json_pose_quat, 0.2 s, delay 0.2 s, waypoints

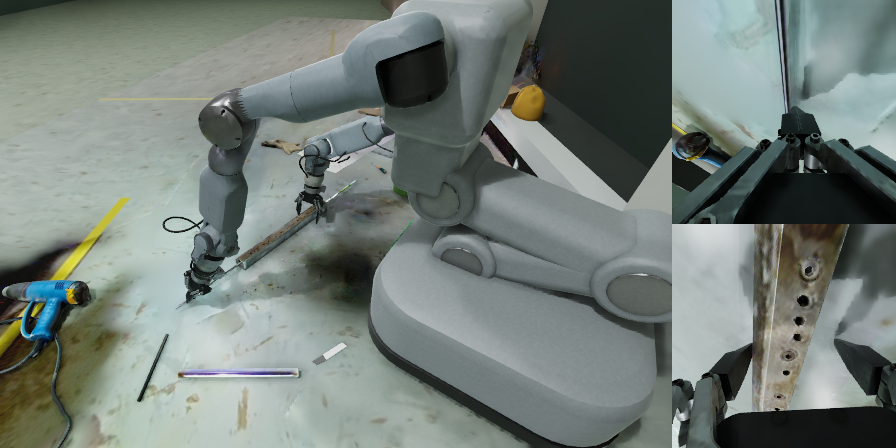R 476 -99 17, 5 23 -97, -99 -12 -8, 82. L 536 436 20, 40 30 -86, -92 14 -38, 0. Camera -209 740 877, 42 -65 -63, -84 -55 0
{"right": {"position": [0.476, -0.099, 0.017], "rotation": [0.103, -0.745, 0.656, 0.060], "gripper": 0.082}, "left": {"position": [0.536, 0.436, 0.020], "rotation": [0.260, -0.655, 0.709, -0.027], "gripper": 0.000}}

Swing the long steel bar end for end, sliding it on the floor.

{"right": {"position": [0.457, -0.089, 0.011], "rotation": [0.099, -0.742, 0.660, 0.073], "gripper": 0.079}, "left": {"position": [0.572, 0.436, 0.030], "rotation": [0.273, -0.652, 0.706, -0.035]}}
